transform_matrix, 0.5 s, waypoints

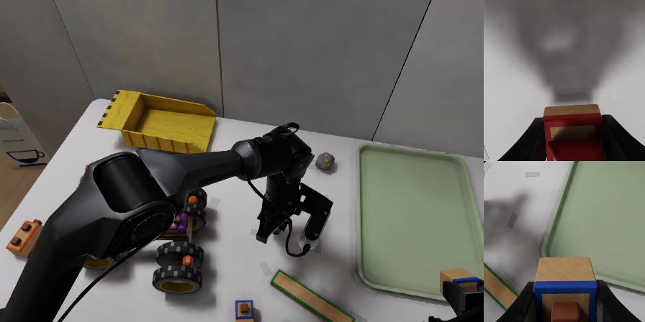R 192 -243 241, 67 23 -70, 32 -95 0, 31. L 344 0 44, 0 0 -100, -97 26 0, 31. Camera -20 -9 693, 61 14 -78, 22 -97 0
right matrix: 0.667 0.317 0.675 0.192 0.223 -0.949 0.225 -0.243 0.711 0.000 -0.703 0.241; gripper: 0.031
left matrix: -0.257 -0.966 0.001 0.344 -0.966 0.257 -0.004 0.000 0.004 -0.002 -1.000 0.044; gripper: 0.031

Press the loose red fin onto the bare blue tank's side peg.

right matrix: 0.664 0.316 0.677 0.195 0.223 -0.949 0.224 -0.242 0.713 0.002 -0.701 0.241; gripper: 0.000
left matrix: -0.266 -0.964 -0.002 0.344 -0.964 0.266 0.004 0.002 -0.004 0.003 -1.000 0.052; gripper: 0.000
